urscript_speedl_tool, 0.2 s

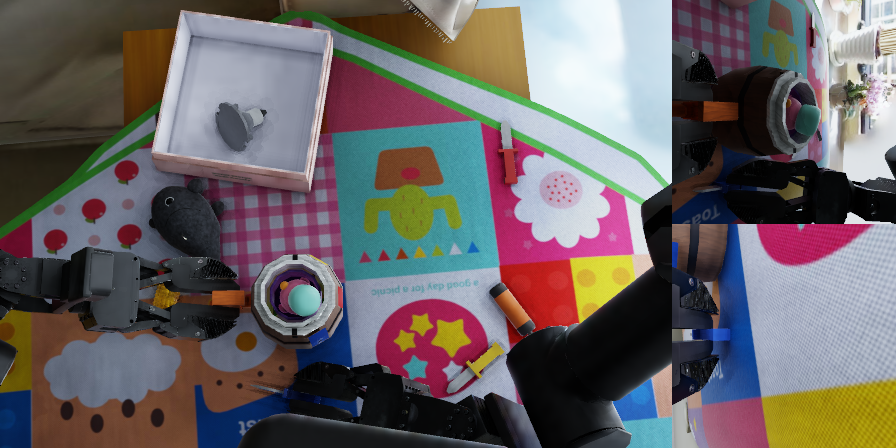R -39 1095 53, -75 64 17, -22 0 -98, 10. L -124 1049 159, 88 47 0, 1 -1 -100, 16. Camera 1115, 0 97 23, 100 0 0

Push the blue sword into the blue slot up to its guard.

speedl(in_tool([-0.090, 0.012, -0.082, 0.00, 0.00, 0.00]), a=5) # right
rq_move(255) # right
speedl(in_tool([0.000, 0.000, 0.000, 0.00, 0.00, 0.00]), a=5) # left
rq_move(255) # left
